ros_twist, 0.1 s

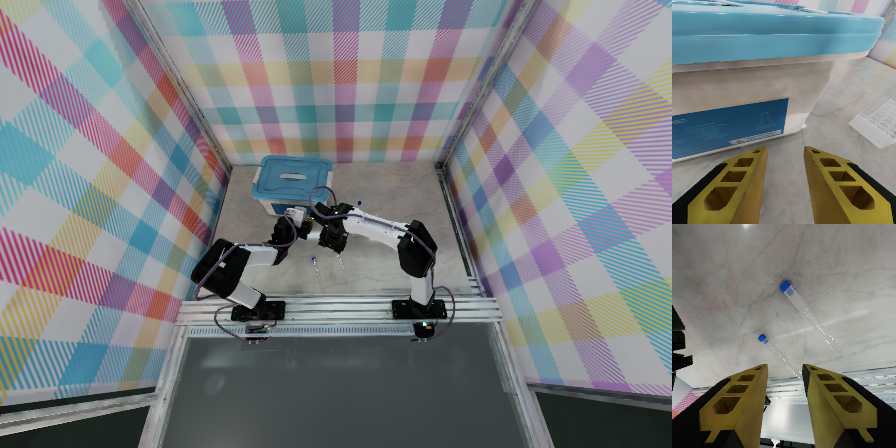R 215 31 114, -2 19 -98, -38 -91 -17, 35. L 357 137 102, 84 -36 -41, -37 -93 5, 34. Camera -173 -3 963, 51 1 -86, -1 -100 -2

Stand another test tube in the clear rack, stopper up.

right_twist: {linear: {x: -0.059, y: 0.130, z: -0.011}, angular: {x: -0.08, y: -0.05, z: 1.19}}
right_gripper: {position: 0.036}
left_twist: {linear: {x: -0.003, y: 0.273, z: -0.055}, angular: {x: -0.05, y: 0.09, z: 0.80}}
left_gripper: {position: 0.034}
